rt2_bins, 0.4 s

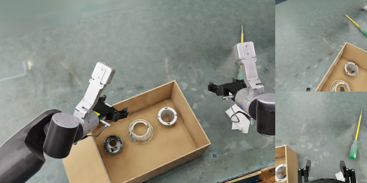R 476 -270 202, 70 -1 -71, 0 -100 1, 68. L 462 73 202, 53 -47 -71, -65 -76 2, 68. Camera 123 60 967, 44 -8 -90, -17 -99 0

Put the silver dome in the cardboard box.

1 128 128 128 128 128 128 4 128 128 128 128 128 128 0
